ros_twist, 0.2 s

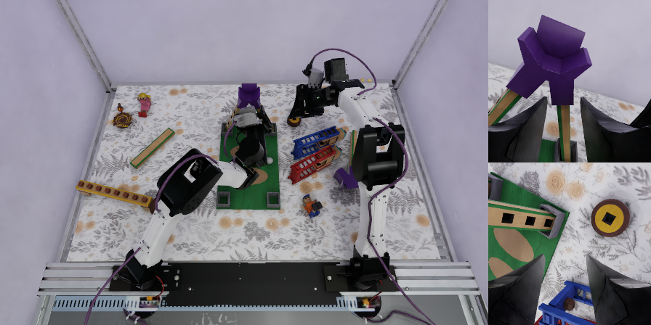R 521 -154 101, 41 59 -70, 37 -81 -46, 44. L 488 -13 167, 97 8 24, -1 -94 34, 36. Camera -169 11 944, 51 1 -86, 1 -100 -1

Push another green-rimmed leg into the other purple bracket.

right_twist: {linear: {x: 0.000, y: 0.000, z: 0.000}, angular: {x: 0.00, y: 0.00, z: 0.00}}
right_gripper: {position: 0.045}
left_twist: {linear: {x: -0.082, y: 0.016, z: 0.034}, angular: {x: 0.03, y: 0.02, z: -0.01}}
left_gripper: {position: 0.036}
